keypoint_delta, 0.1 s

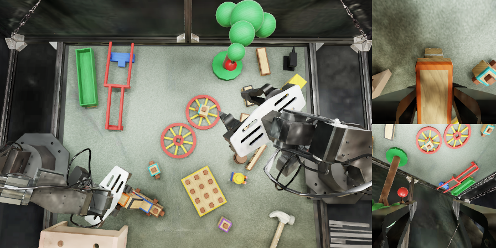R 93 512 113, -38 84 39, -78 -6 -62, 54. L -176 770 -98, 16 98 -9, 48 0 88, 31. Camera 861, 0 99 15, 100 0 0

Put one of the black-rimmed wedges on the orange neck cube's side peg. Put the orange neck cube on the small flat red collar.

R500500500503500502497500497 L498504500483500475513500529
